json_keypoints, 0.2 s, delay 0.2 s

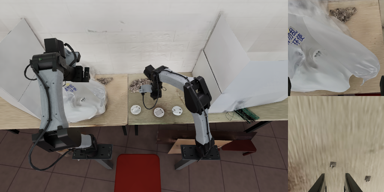R 340 -51 39, 3 2 -100, 100 2 3, 22. L 274 341 306, 49 0 -87, 1 -100 1, 98. Camera -186 41 867, 54 -2 -84, 0 -100 3
{"right": {"points": [336.0, -53.1, 158.4, 319.1, -50.9, 37.8, 360.8, -50.3, 39.2]}, "left": {"points": [215.7, 341.2, 410.5, 274.9, 282.0, 306.2, 274.0, 400.2, 305.6]}}

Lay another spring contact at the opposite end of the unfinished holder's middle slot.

{"right": {"points": [340.0, -55.8, 149.0, 321.2, -53.0, 28.6, 363.9, -56.1, 29.5]}, "left": {"points": [215.6, 341.2, 410.6, 274.9, 282.0, 306.3, 274.0, 400.1, 305.6]}}
